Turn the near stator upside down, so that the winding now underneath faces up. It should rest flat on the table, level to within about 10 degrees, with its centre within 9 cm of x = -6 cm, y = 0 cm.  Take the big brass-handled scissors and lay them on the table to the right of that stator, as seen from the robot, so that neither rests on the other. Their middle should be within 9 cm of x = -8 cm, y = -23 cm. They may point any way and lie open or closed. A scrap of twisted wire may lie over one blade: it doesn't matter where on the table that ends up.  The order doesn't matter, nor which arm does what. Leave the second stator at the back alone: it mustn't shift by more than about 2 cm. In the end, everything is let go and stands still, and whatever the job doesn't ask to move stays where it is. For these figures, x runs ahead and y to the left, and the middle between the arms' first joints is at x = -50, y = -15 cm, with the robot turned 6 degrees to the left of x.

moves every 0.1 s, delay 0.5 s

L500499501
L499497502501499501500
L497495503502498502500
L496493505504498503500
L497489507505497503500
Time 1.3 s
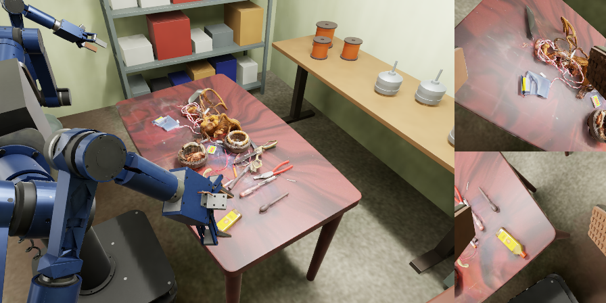C541 R500635347550581531493540409075 L366636570564566541576458450075

L496488507505496504500
L496488506506496505500
L498486505507497506500
L500486503507497506500
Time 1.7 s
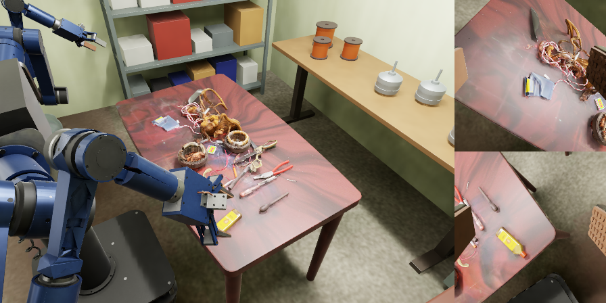C541 R500635347550581531493540409075 L365635571561566543578460451075

L502487501507498507500
L505489498508499507500
L507491495508499507500
L508495492507499508500
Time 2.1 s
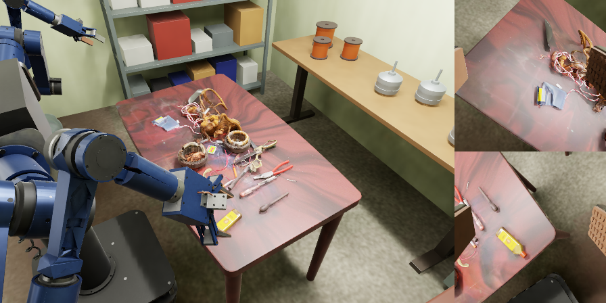C541 R500635347550581531493540409075 L363631575553567552583469454075

L511498489507501509500
L512503486506502508500
L511507484505502508500
L511511482505502509500
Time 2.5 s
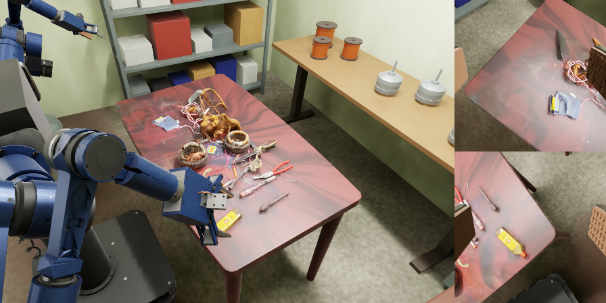C541 R500635347550581531493540409075 L364625575545565561588481456075

L510515480504502509500
L508518479504504509500
L505520480503504509500
L503522479502503508500
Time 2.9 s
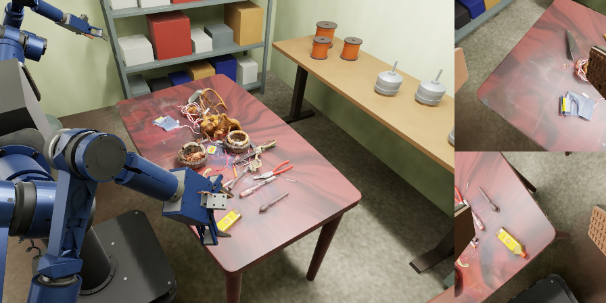C541 R500635347550581531493540409075 L368626570538564567589494455075

L501522479502503508500
L499521482501503507500
L498519484500503506500
L497516486500503506500
